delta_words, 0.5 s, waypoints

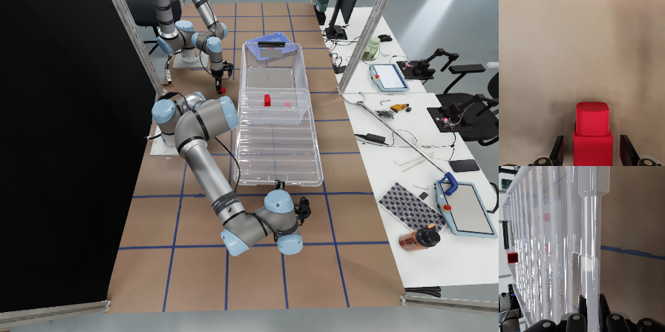R 121 816 372, 2 49 87, -1 87 -49, 13. L -194 973 1121, -1 100 0, 2 0 -100, 53. Camera 995, 0 87 49, 100 0 0

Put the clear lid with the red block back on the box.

R right 0 tipaway 0 close 13 L right 30 up 186 near 23 tipnear 1 close 1
